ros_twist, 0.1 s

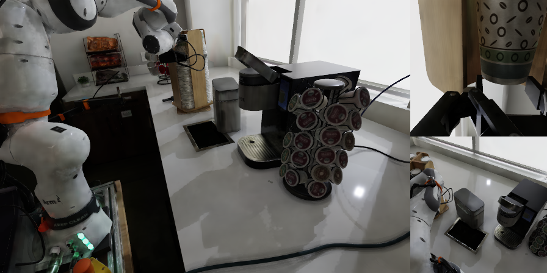R 582 596 438, 61 79 0, -79 61 1, 55. Camera 204 -541 495, 33 80 -49, 90 -43 -9

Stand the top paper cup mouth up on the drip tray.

twist: {linear: {x: 0.037, y: 0.038, z: 0.001}, angular: {x: 0.00, y: 0.00, z: 0.00}}
gripper: {position: 0.055}
